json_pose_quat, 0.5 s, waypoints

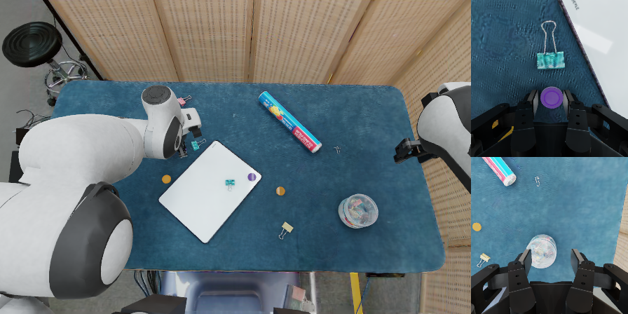R 513 -402 291, 0 0 -100, 13 -99 0, 50. L 590 231 20, 0 0 -100, -89 -46 0, 33. Camera 245 5 861, 37 3 -93, 10 -99 1
{"right": {"position": [0.513, -0.402, 0.291], "rotation": [0.000, 0.998, 0.063, -0.002], "gripper": 0.050}, "left": {"position": [0.590, 0.231, 0.020], "rotation": [0.002, -0.854, 0.521, 0.002], "gripper": 0.033}}

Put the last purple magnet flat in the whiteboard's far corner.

{"right": {"position": [0.513, -0.401, 0.291]}, "left": {"position": [0.592, 0.216, 0.059], "rotation": [0.001, -0.854, 0.520, 0.001], "gripper": 0.000}}
